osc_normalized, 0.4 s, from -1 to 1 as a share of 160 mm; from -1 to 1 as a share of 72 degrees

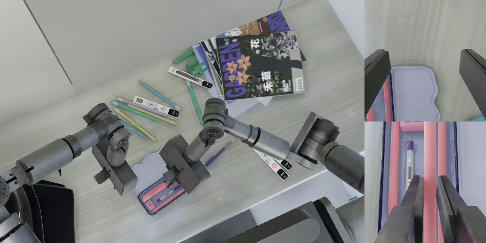R 325 83 56, -10 49 -87, 98 20 0, 9. L 386 234 143, -4 23 -97, 98 20 1, 47. Camera 55 158 1535, 28 -12 -95, -40 -91 0

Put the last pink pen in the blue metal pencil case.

[0.033, -0.018, -0.126, 0.000, -0.002, -0.004, 0.91, 0.000, 0.000, 0.000, 0.000, 0.000, 0.000, -0.19]
